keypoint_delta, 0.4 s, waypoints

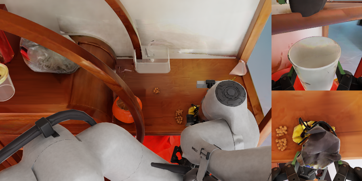R 234 838 474, 5 95 30, 100 -5 -1, 71. L 227 961 455, 38 18 91, 92 0 -38, 75. Camera 857, 0 80 60, 100 0 0

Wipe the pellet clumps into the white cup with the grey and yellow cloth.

R500500500526499500476501500 L501500500477500510522500491
